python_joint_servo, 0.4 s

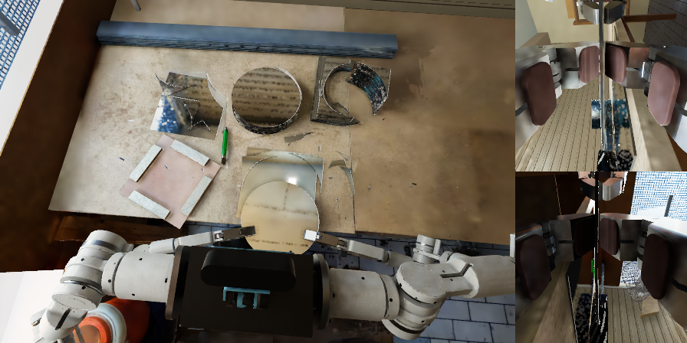R joints -43 11 -27 -104 17 -61 -79, 169 -194 30, 20 98 -3, 0 3 100, 16. L joints 120 55 -46 -107 40 -36 57, 168 3 30, 25 -97 3, 8 -1 -100, 15. Camera 68 -9 1088, 31 2 -95, 8 -100 1
right.servo_j([-0.753, 0.195, -0.468, -1.808, 0.298, -1.073, -1.374])
right.gripper.move(0.016)
left.servo_j([2.092, 0.967, -0.809, -1.866, 0.694, -0.630, 0.995])
left.gripper.move(0.015)

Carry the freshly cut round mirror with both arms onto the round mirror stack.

right.servo_j([-0.698, 0.206, -0.436, -1.842, 0.280, -1.127, -1.340])
left.servo_j([2.172, 1.104, -0.886, -1.737, 0.603, -0.893, 1.183])
